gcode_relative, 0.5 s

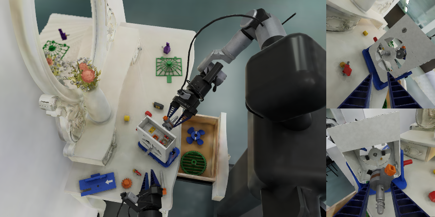R 319 -173 104, 52 81 -26, 81 -57 -14, 42. L 377 52 91, 23 -96 -14, -64 -26 73, 31. Camera 280 334 1124, 7 -49 -87, -99 -14 0

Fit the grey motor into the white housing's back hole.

T1 G91 G1 X8.7 Y30.6 Z-3.4 A0.4 B1.0 C3.0 S0.0
T2 G91 G1 X0.0 Y0.0 Z0.0 A0.0 B0.0 C0.0 S31.8
